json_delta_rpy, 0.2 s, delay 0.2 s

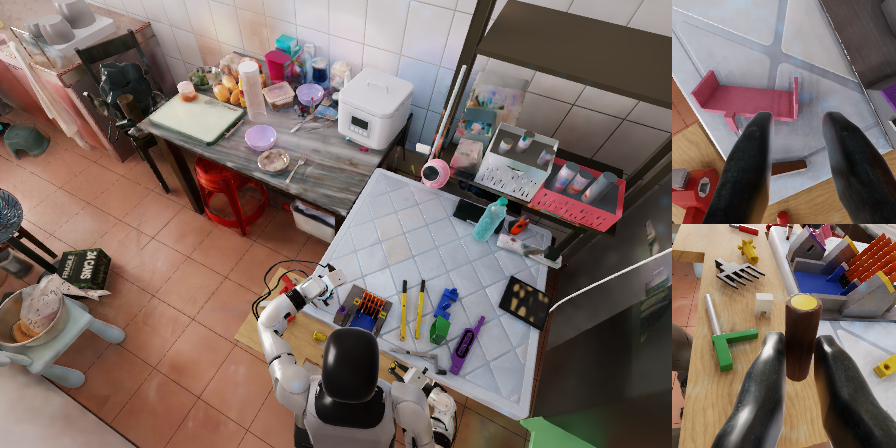R 125 -141 83, 61 72 -32, 79 -58 20, 16. L 354 81 80, 28 -24 -93, -80 -60 -8, 29. Camera -139 36 1199, 57 3 -82, 8 -100 2

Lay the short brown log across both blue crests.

{"right": {"position": {"x": 1.4, "y": 10.8, "z": 0.1}, "rotation": {"roll": -4.1, "pitch": -1.4, "yaw": 7.5}, "grip": 0.00}, "left": {"grip": 0.35}}
